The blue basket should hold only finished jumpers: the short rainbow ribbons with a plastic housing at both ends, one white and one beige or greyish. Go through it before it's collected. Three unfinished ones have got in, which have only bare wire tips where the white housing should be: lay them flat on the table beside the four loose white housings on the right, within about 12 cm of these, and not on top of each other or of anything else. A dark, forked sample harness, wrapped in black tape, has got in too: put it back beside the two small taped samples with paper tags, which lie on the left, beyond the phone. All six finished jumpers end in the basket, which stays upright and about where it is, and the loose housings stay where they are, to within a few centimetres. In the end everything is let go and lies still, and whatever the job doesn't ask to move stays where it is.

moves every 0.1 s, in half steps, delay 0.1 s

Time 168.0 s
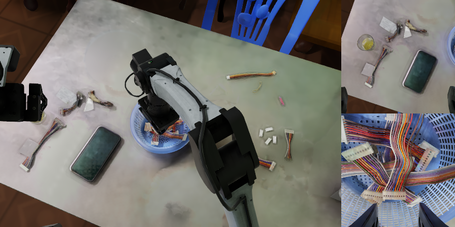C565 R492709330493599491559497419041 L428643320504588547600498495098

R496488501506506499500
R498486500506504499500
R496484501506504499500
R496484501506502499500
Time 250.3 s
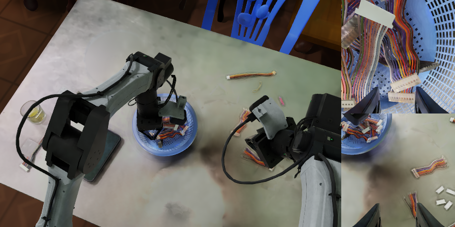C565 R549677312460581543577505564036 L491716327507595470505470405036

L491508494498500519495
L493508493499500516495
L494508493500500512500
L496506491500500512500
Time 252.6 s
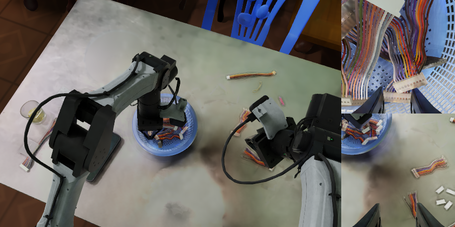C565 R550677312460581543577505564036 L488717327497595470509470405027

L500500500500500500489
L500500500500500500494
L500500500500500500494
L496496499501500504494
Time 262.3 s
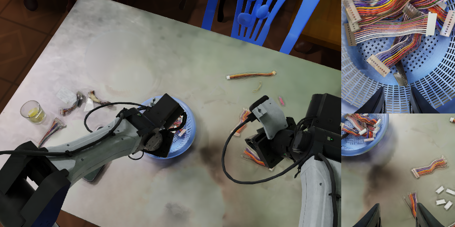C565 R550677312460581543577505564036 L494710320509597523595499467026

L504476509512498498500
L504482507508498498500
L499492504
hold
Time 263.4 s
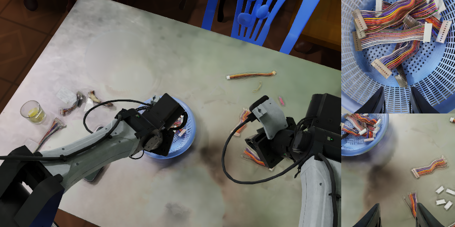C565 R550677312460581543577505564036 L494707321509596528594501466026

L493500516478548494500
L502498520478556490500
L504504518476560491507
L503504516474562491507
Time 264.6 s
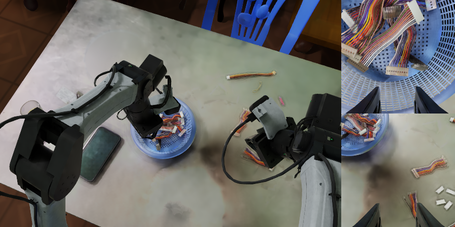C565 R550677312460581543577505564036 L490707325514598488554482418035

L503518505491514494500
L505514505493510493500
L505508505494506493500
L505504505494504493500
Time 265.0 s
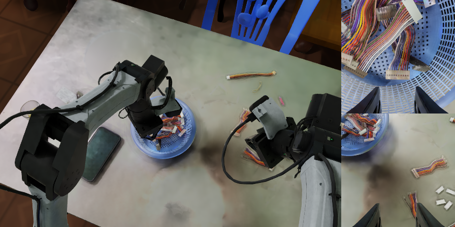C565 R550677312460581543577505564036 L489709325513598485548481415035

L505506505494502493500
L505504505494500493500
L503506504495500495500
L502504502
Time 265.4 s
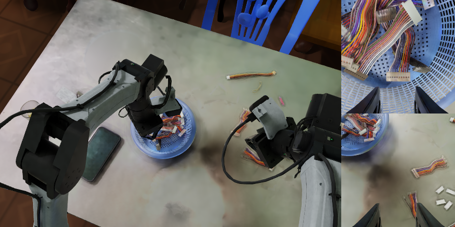C565 R550677312460581543577505564036 L490710326514598484547479415035

hold
hold
hold
hold
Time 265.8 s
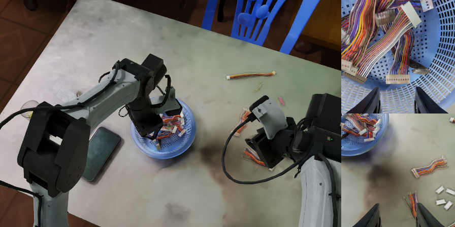C565 R550677312460581543577505564036 L490710326516597482547477415035

hold
L500504500
L500510498498500498500
L501518496
L501522494495500497500
L500526490494500499500
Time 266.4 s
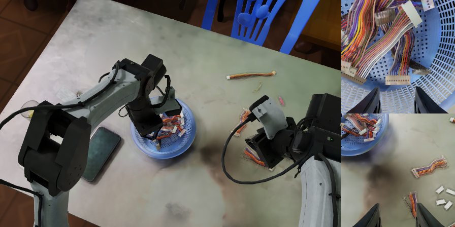C565 R550677312460581543577505564036 L490711326516597481547476415035

L500524490
L500524490
L500524488
L499526486
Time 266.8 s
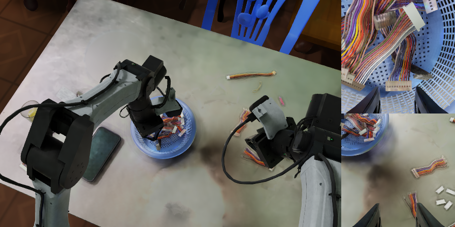C565 R550677312460581543577505564036 L491713326517597480547475415035

L496528482
L496526480
L496522482
L496518482
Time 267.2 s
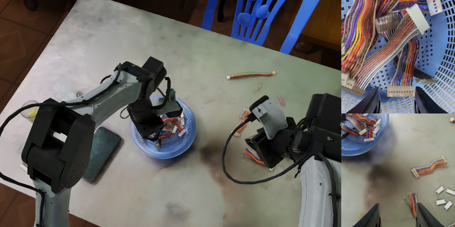C565 R550677312460581543577505564036 L491714326517597481547475415035

L499516484
L499516484
L499516484
L499512486
L500508490
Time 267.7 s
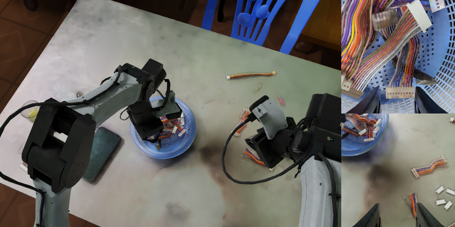C565 R550677312460581543577505564036 L490716325517596480547474416035

L501504496
hold
hold
hold
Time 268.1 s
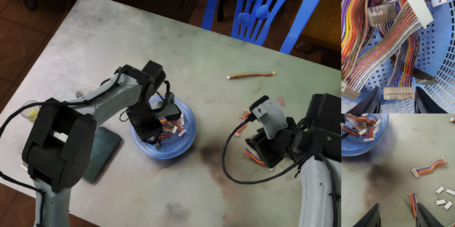C565 R550677312460581543577505564036 L490716324516596479547474416035

L502500500
L506500501
L506500501500500498494
L506500501500500498494
L506496501500502498489
L504496501500502498489
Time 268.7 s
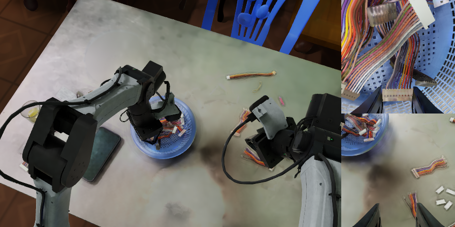C565 R550677312460581543577505564036 L490717324517596478548473416028

L504496501502502500489
L504496501502502500494
L504496501502502500494
L502494500500502502494
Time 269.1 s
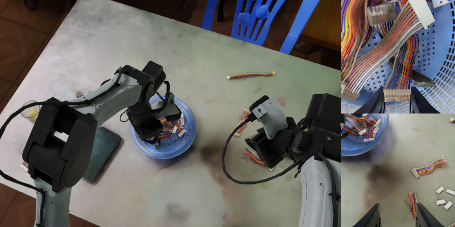C565 R550677312460581543577505564036 L490717324517596478548473416026

L502492498499502504504
L497488496498502513500
L495482495498504519500
L489476498501504526500
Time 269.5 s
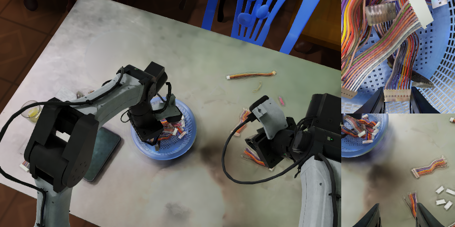C565 R550677312460581543577505564036 L490716322514596476547472416026

L485474499502506532500
L482470500503506536500
L480468500506506540500
L478468500508508539500
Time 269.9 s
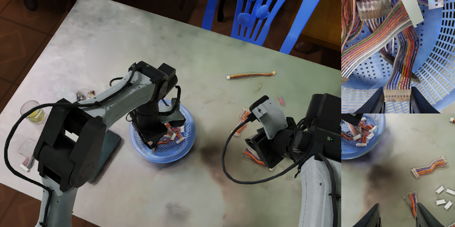C565 R550677312460581543577505564036 L489712318498596471548475416026

L476470501510508537500
L473474499509508533500
L471474500510506531500
L476478503509504525500
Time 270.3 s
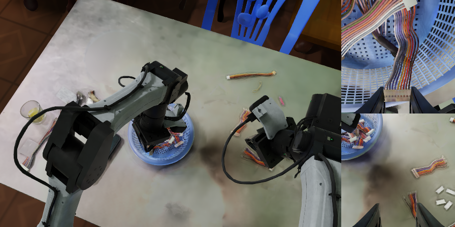C565 R550677312460581543577505564036 L486709315480593470547482414026

L481482506510504518500
L488486511509502513500
L490488512508502509500
L493488514507502507500
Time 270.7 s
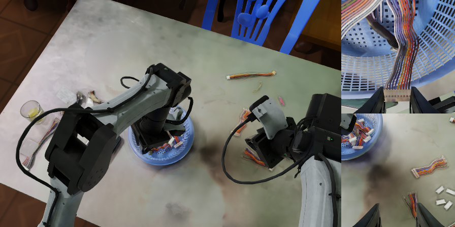C565 R550677312460581543577505564036 L484708313473592471547486413026

L495488513507502505500
L495490513507502505500
L494490511507502505500
L496492509505500503500
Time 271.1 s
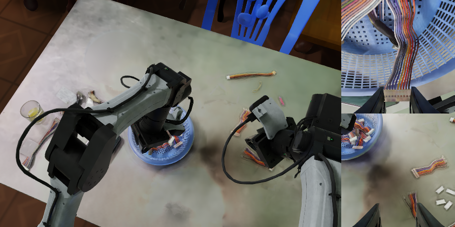C565 R550677312460581543577505564036 L484707314471592472547488412026

L497494507
L499496504
hold
hold
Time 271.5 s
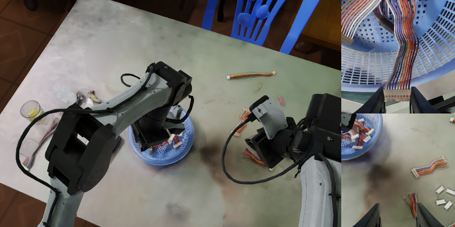C565 R550677312460581543577505564036 L483707315470592474547490412026

hold
L499500496500508500500
L499498494500514500500
L498498488502522500500
L494496483502526500500
L492494481502524498500
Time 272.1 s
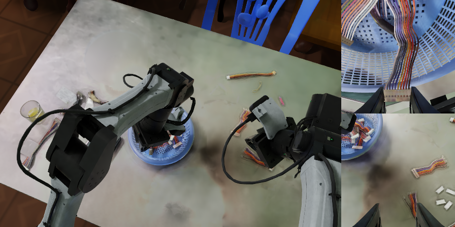C565 R550677312460581543577505564036 L483707314468592476543491410026

L493488485503520495500
L493488487503518495500
L494488489502514498500
L496490491502510498500
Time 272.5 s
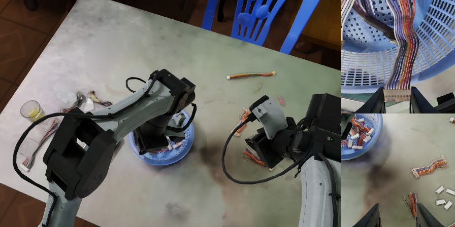C565 R550677312460581543577505564036 L483707312466592479535492407026

L496490493501508496500
L494490493501506496500
L497490495501506496500
L497490495501506496500
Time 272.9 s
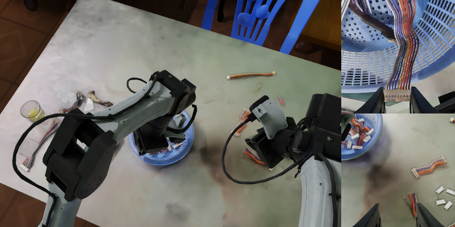C565 R550677312460581543577505564036 L483707312465591479534492406026

L497492496502504498500
L499496496
hold
hold
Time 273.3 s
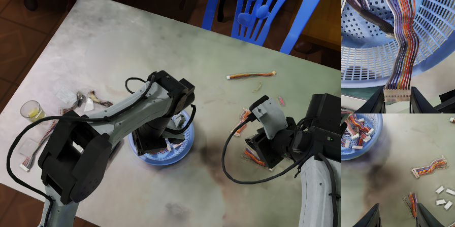C565 R550677312460581543577505564036 L482706311466592481532492406026

hold
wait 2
L498496500503500493500
L498492502506498489500
L497484505510494478500
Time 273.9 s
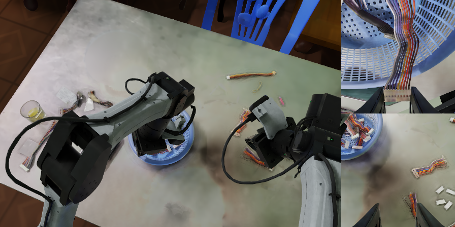C565 R550677312460581543577505564036 L482706311467593482531492405026

L498480509512490469500
L498492521513482465500
L497504533513474465500
L500518539512470469500
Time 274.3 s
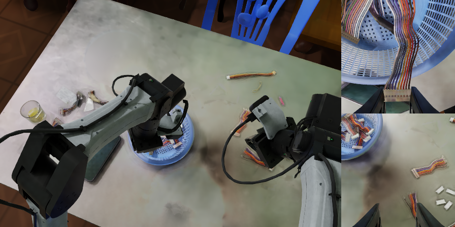C565 R550677312460581543577505564036 L483703315483598493534499406026

L500524539511468473500
L501516524506474480500
L498518519503476485500
L500518520503476485500
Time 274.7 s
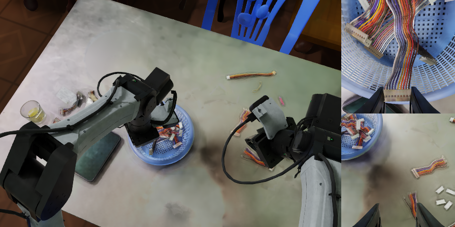C565 R550677312460581543577505564036 L484706321496600501544503410026

L499520523503476487500
L497514513500482490500
L495516507498484492500
L497518507499486494500
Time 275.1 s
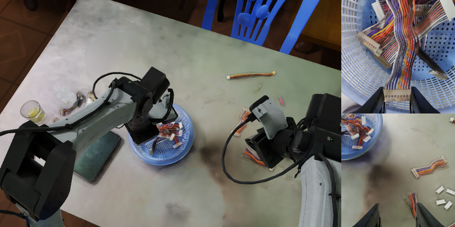C565 R550677312460581543577505564036 L484709325500600505550504413026

L495518507499488494500
L495518507497488495500
L493516506495488495500
L495518505495490497500
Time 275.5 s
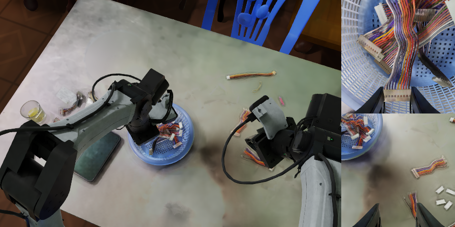C565 R550677312460581543577505564036 L484711326502600507551505414026

L494524501495490497500
L494522499493490497500
L493520497491492498500
L494516501493492497500
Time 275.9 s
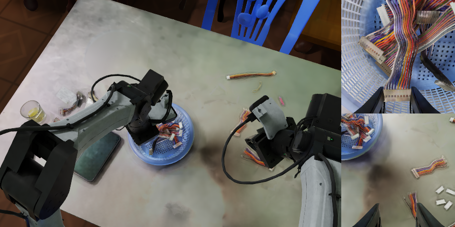C565 R550677312460581543577505564036 L484712326503600508552506415026

L494514501493492497500
L494516501493492497514
L494516501493492497511
L496514499494494499506
